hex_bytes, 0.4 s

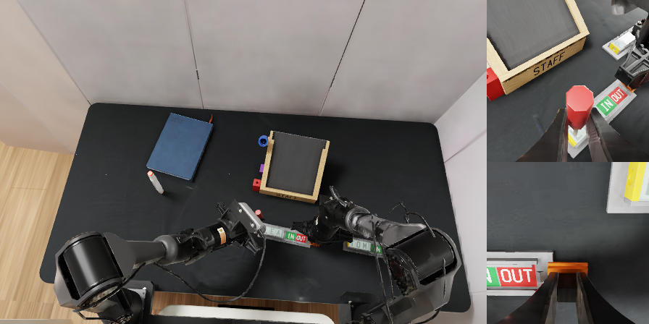R 217 990 205, -2 100 -9, 98 0 -22, 13. L 44 887 237, 71 56 42, 61 -18 -78, 14. Camera 1012, 1 91 41, 100 -1 0

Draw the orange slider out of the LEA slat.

800800800800800800FFF6FB63F7469F55E22DEFFF
